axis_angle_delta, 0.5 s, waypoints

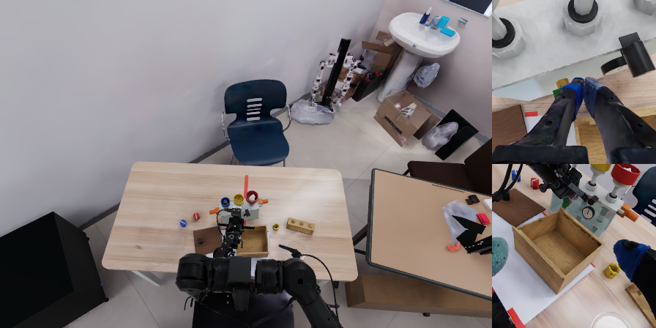R 129 -105 196, 68 69 -23, 73 -64 24, 93. L 320 45 111, 75 -6 -66, -8 -100 1, 0. Camera -161 -4 1321, 54 1 -84, 4 -100 1

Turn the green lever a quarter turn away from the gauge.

left position: -1.1 3.7 -1.9; rotation: 0.38 0.75 0.54 0.5
